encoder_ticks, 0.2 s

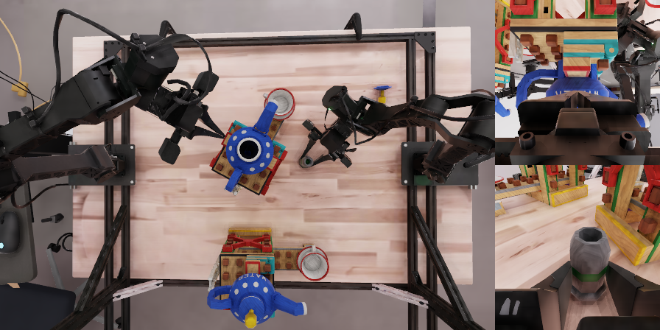R joints -31 111 31 24 -65 -54, 13 -126 32, -67 66 -34, 70 71 0, 30. L joints 30 80 73 -41 47 39, 62 95 287, -41 -76 -50, 88 -48 0, 0. Camera -2 8 850, 0 5 -100, 0 -100 -5
1701,3309,2397,2322,1305,1430,30,2386,2954,2879,1577,2587,2491,0

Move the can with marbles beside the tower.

1701,3309,2397,2320,1305,1430,15,2386,2954,2879,1577,2587,2491,0
